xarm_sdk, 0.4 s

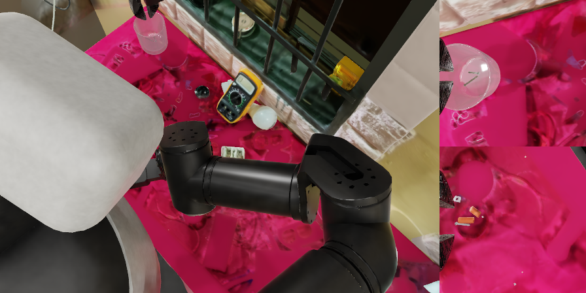R 233 27 39, 1 0 -100, 53 85 0, 28. L 440 435 125, 0 0 -100, -97 26 0, 9. Camera 119 -177 939, 24 25 -94, 73 -69 0
right.set_servo_cartesian([232.6, 26.6, 39.0, 179.9, 0.4, 147.9])
right.set_gripper_position(255)
left.set_servo_cartesian([439.6, 435.2, 125.5, 179.8, -0.3, -105.1])
left.set_gripper_position(80)

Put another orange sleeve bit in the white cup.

right.set_servo_cartesian([229.6, 25.9, 38.0, 180.1, 0.0, 147.6])
right.set_gripper_position(242)
left.set_servo_cartesian([439.3, 435.2, 125.3, 179.8, -0.3, -105.1])
left.set_gripper_position(78)
